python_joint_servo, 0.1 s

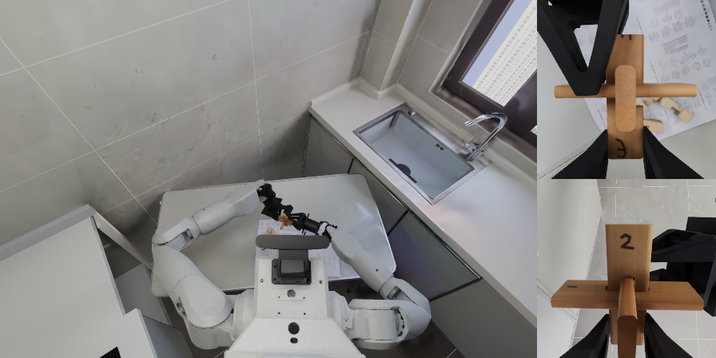R joints -12 -42 44 98 57 28 -12, 511 -21 170, 39 92 -1, 2 0 100, 27. L joints 56 40 -74 -98 -2 27 77, 509 36 175, -17 -30 -94, -90 43 3, 27. Camera -110 38 1445, 55 3 -83, 2 -100 -2
right.servo_j([-0.205, -0.728, 0.767, 1.713, 0.991, 0.493, -0.214])
right.gripper.move(0.027)
left.servo_j([0.982, 0.700, -1.293, -1.714, -0.033, 0.480, 1.344])
left.gripper.move(0.027)

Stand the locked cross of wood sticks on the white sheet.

right.servo_j([-0.211, -0.729, 0.769, 1.705, 0.990, 0.506, -0.214])
right.gripper.move(0.017)
left.servo_j([0.979, 0.706, -1.288, -1.730, -0.028, 0.486, 1.339])
left.gripper.move(0.000)
